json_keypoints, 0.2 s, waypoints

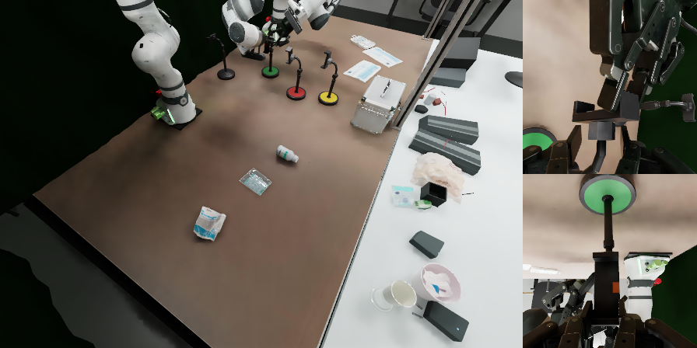R 193 -4 233, -13 89 -43, -99 -15 0, 31. L 191 33 206, -56 -56 -62, -68 -11 72, 45. Camera 816 -1084 765, -29 49 -82, 85 52 1
{"right": {"points": [209.3, -111.0, 284.7, 218.6, 0.1, 233.3, 168.3, -7.4, 233.2]}, "left": {"points": [257.6, 99.6, 280.1, 168.5, 29.0, 229.8, 213.1, 36.3, 182.7]}}

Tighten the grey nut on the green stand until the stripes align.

{"right": {"points": [209.2, -110.9, 284.6, 203.5, -1.9, 233.7, 183.7, -4.8, 233.8]}, "left": {"points": [256.6, 99.4, 281.0, 183.1, 31.4, 214.1, 196.8, 33.7, 199.8]}}
